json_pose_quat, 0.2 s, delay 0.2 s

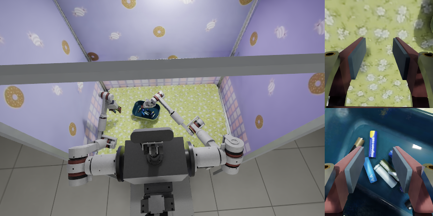R 556 88 70, 35 27 -90, 14 -96 -24, 36. L 512 325 106, 10 -8 -99, -12 -99 7, 36. Camera -162 -27 1298, 50 -3 -87, -7 -100 -1
{"right": {"position": [0.556, 0.088, 0.070], "rotation": [0.132, -0.972, -0.049, -0.187], "gripper": 0.036}, "left": {"position": [0.512, 0.325, 0.106], "rotation": [0.039, 0.996, -0.057, 0.054], "gripper": 0.036}}

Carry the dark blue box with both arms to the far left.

{"right": {"position": [0.509, 0.004, 0.098], "rotation": [0.076, -0.970, 0.080, -0.215], "gripper": 0.037}, "left": {"position": [0.551, 0.237, 0.099], "rotation": [0.077, 0.984, -0.124, 0.106], "gripper": 0.037}}
